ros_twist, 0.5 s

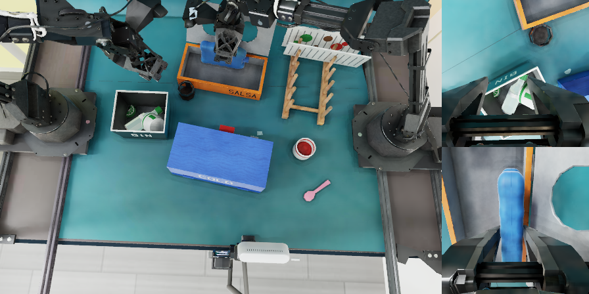R 218 7 77, 2 13 -99, 99 -15 0, 26. L 102 201 172, 22 -13 -97, -47 -88 1, 49. Camera -277 6 836, 27 0 -96, 4 -100 1

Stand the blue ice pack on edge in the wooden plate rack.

right_twist: {linear: {x: -0.015, y: -0.015, z: 0.089}, angular: {x: -0.01, y: 0.00, z: 0.01}}
right_gripper: {position: 0.009}
left_twist: {linear: {x: -0.004, y: -0.009, z: -0.002}, angular: {x: 0.00, y: 0.00, z: 0.00}}
left_gripper: {position: 0.048}
